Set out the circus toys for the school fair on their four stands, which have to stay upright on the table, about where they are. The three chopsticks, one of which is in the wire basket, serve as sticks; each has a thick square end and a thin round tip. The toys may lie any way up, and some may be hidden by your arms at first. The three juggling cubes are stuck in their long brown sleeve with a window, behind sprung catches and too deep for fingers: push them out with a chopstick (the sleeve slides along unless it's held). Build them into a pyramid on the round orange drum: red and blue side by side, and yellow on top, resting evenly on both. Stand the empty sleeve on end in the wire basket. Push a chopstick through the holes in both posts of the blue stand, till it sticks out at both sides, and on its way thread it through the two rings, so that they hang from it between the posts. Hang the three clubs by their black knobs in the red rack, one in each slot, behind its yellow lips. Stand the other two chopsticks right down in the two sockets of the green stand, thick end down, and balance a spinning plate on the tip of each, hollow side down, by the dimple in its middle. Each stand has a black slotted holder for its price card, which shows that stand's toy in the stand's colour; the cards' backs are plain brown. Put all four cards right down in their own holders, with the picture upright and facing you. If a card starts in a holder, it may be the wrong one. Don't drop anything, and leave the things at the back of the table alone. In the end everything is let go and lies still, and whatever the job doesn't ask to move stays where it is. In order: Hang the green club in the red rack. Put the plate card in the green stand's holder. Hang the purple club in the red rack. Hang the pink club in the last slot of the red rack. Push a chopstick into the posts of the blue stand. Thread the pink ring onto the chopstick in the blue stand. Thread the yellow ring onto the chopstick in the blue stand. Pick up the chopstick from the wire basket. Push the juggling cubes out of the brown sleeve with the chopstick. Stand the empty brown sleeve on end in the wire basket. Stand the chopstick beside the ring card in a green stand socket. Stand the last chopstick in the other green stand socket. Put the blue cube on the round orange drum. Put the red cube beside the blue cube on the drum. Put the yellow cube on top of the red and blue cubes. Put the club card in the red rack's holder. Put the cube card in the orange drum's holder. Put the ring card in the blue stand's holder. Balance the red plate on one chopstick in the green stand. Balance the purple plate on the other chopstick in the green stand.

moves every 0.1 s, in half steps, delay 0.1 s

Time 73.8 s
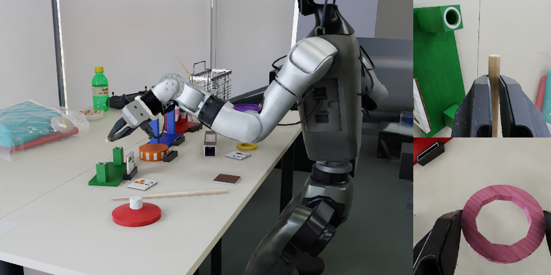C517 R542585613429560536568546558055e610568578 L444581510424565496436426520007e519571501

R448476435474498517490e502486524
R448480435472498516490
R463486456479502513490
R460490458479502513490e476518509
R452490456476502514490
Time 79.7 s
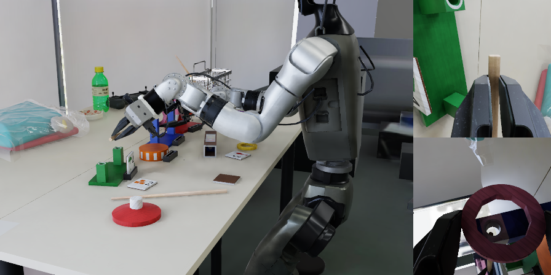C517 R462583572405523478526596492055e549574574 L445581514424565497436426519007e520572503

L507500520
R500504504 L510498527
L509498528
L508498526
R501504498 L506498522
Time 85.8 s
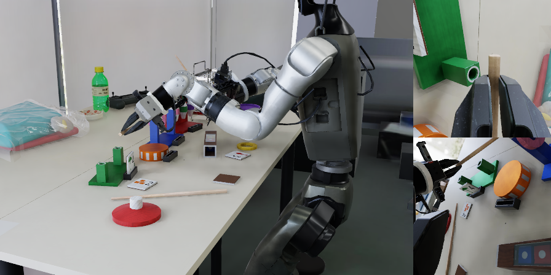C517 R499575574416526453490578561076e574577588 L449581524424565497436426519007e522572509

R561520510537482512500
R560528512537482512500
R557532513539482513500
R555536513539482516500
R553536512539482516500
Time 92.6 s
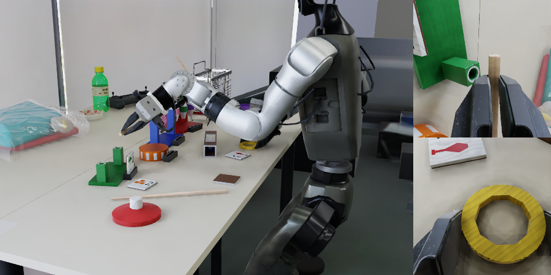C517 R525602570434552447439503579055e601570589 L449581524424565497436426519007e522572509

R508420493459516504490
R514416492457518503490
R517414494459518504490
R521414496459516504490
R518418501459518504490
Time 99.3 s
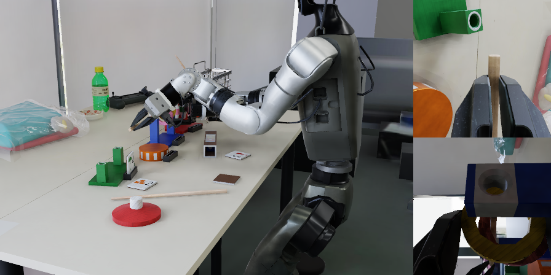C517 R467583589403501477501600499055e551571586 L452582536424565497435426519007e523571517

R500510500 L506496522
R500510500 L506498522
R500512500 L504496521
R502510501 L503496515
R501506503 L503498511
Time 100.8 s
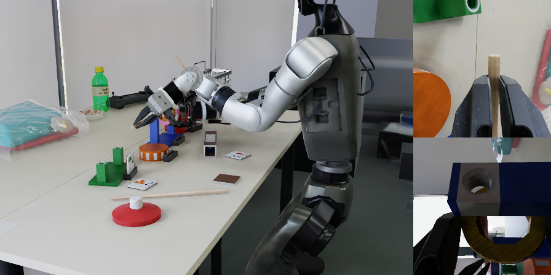C517 R467585589403501477501600499055e551571586 L453582540424565496436426519007e525570521

R500500500500500500514
R500500500500500500509
hold
hold
hold
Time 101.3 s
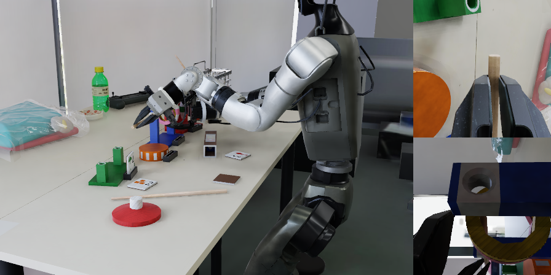C517 R467585589403501477501600499067e551571586 L453582540424565497436426519007e525570521

R504500500 L501500505
R511500502 L504500509
R516500505 L503502511
R518500506 L503502511
R519496507 L504502514
R523496509 L504500514
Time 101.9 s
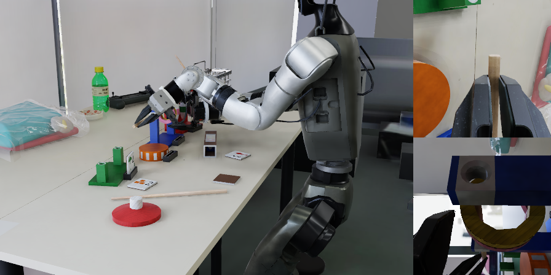C517 R469585589403501477501600500067e554572586 L454581543424565497436426519007e525569522

R532494512 L504502516
R542494515 L506502517
R558486524 L509502524
R561480526 L508500526
R555476525 L507500525
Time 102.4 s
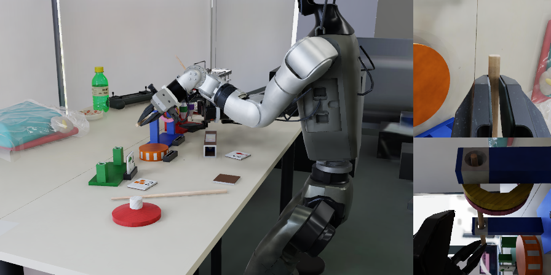C517 R478586592403502477502600499067e561576586 L456581547424565497435426519007e526568525

R540472526 L505502519
R531472527 L505502515
R524476526e499502497 L505502512
R521482519e493504492 L503502511
R518488520 L503500511
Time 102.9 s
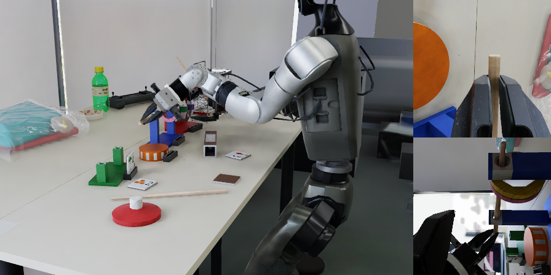C517 R485580596403500477500600498067e566577587 L457582550424565497435426519007e526567527

R515490518 L502500508
R514490513 L502500508
R513484514 L502500508
R514486515e490500497 L502500508
R512490512e488500493 L501502505
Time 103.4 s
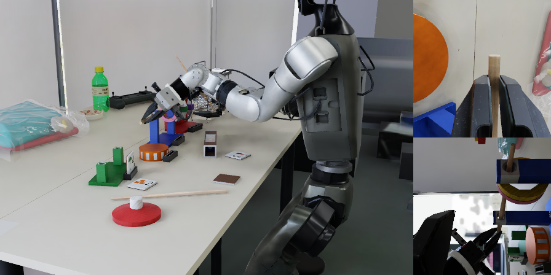C517 R488578599403500477501600499067e566577587 L457582552424565497435426519007e526566528

R509498508 L501502505
R509504505
R503502502
R503504502
R504502500
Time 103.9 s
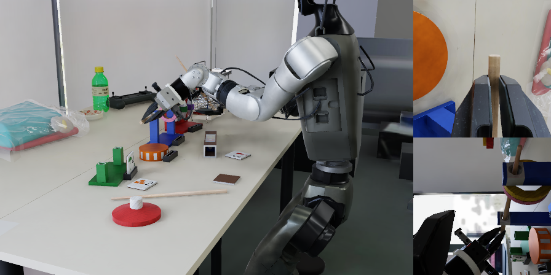C517 R489577600403500477500600498067e564577586 L457582552424565497436426519007e526566528

hold
hold
hold
hold
hold
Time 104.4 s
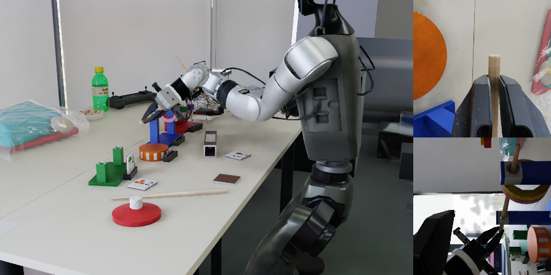C517 R489577600403500477501600499067e565577586 L457581553424565497436426519007e526566528

hold
hold
L501500498499500497516
L501500498498500499516
L500500500500500500511
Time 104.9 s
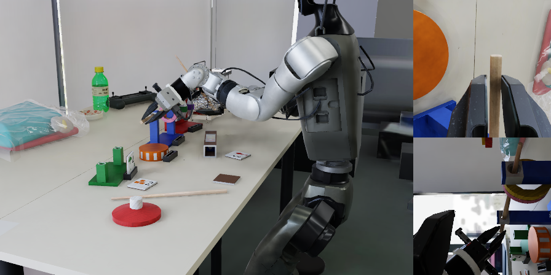C517 R489577600403500477500600498067e565577586 L457582553424565496435426519015e526566528

L498496499
L498496499
hold
hold
hold
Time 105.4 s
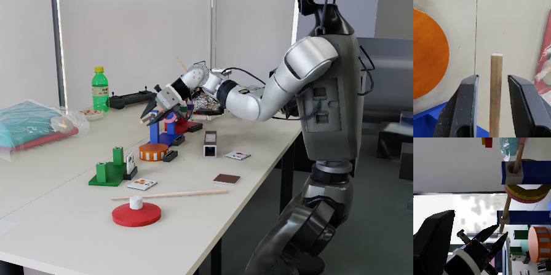C517 R489577600403500477500600498067e565577586 L457582553424565497436426519021e526566528

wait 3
R499500502516504496462 L512492500
R498498503516504496462e499502497 L512492500e502504497
R498500503526506492477 L518484501
R497504501517504494500e497502494 L514490504e500504496
R497502501511502497500e496502495 L509496501e495502493
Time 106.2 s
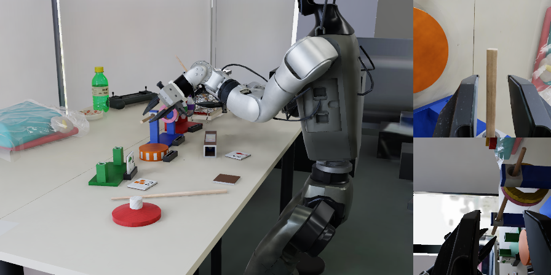C517 R489576601402504479503600508030e565577586 L459579553424565497436426520021e526566528

R497500505518506492500 L527482502
R497496505516504496500e497500498 L527486502e501506494
R497490510526506495500 L540470503
R496496507517506494500 L529482503
R495488513527508493500 L516488500
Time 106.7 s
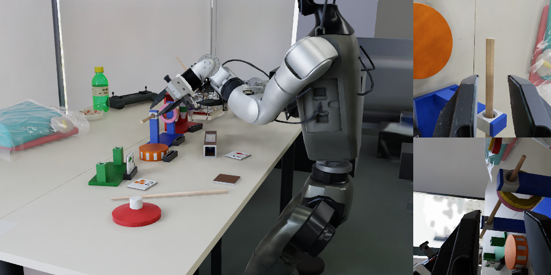C517 R490576602402510483506598521030e565578585 L464575553424565497436426520021e527567527

R494484518534510490500 L504502500
R494480522542510487500 L503504499
R495476525544512488500 L503504499
R496476528544512488500 L503506499
R496474530542512487500 L501504498
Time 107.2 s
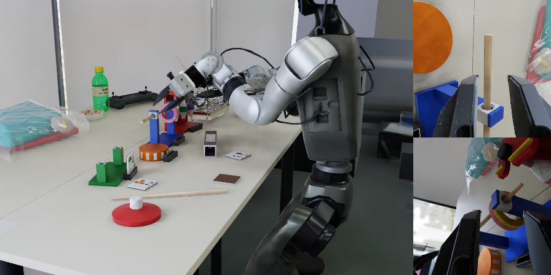C517 R489571607402520494515588545030e564576587 L466574553424564497436425519021e527567527

R494474534542512487500 L500504500
R494476534542512487500
R496480535544512488500
R496480535544512488500
R497480537544514488500
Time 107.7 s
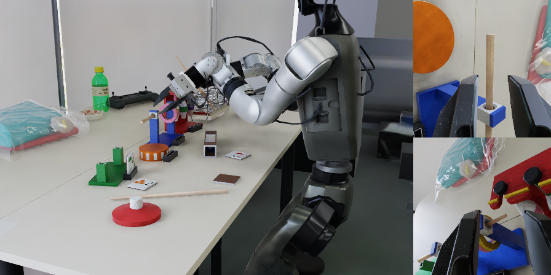C517 R489566613404528509526568568030e562573592 L466574553424565497436426520021e527568527

R495480536544514488500
R496482539544514488500
R496482542544514488500
R495484541543514490500
R496484539543514490500
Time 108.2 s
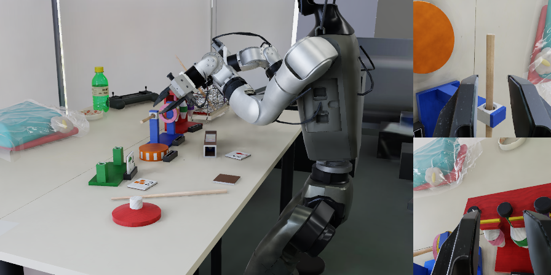C517 R488562621408531525537540584030e562570596 L466574553424565497436426520021e527568527

R497486540543514490500
R496484542544514491500
R496486542544516491500
R496486542544516491500
R499490541544516491500
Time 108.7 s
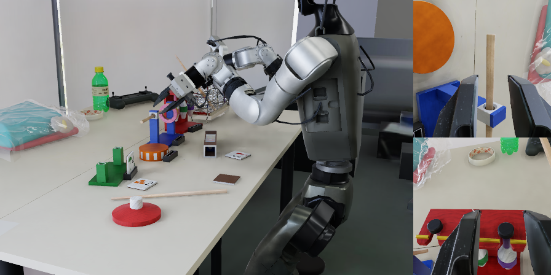C517 R487561627413528541545509589030e563567600 L466574553424565497436426520021e527568527

R500488539543514493500
R501488531530512497500
R502492529528512496500
R503494530531512495500
R503490530533512496500
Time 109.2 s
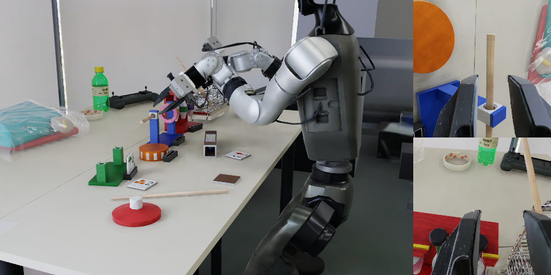C517 R487561632417522552550485586030e564565601 L466574553424565497436426520021e527568527

R505490531535514495500
R503490530541516494500
R506488529546516492500
R507486525549516491500
R505484519534512497500
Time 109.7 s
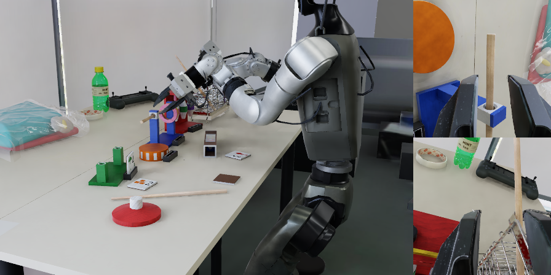C517 R486561635422513561553460575030e564565602 L466574553424565497436426520021e527568527

R504486516519508499500
R505482515510506503500
R505482515507506504500
R505480515507506504500
R505482515507506504500
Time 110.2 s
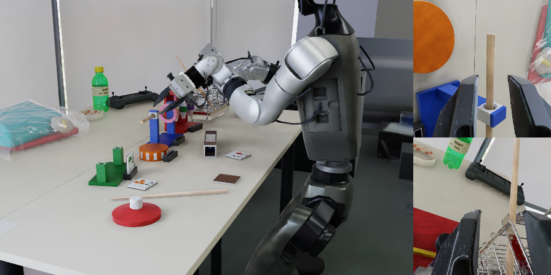C517 R487561635424509564553452570030e564565602 L466574553424565497436426520021e527568527

R505484512505504503500
R504488509
R501492505
R499496502
hold
